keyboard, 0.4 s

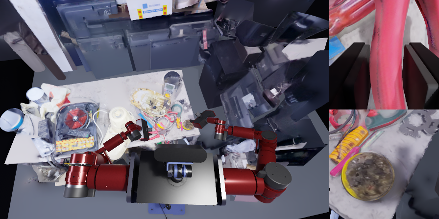R 242 1240 565, -42 79 46, 74 0 67, 73. L -106 1317 472, 40 91 14, 18 7 -98, 20. Camera 1392, 1 89 46, 100 -1 0

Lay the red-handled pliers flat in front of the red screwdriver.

R> x1 L> a21 s3 e8 x20
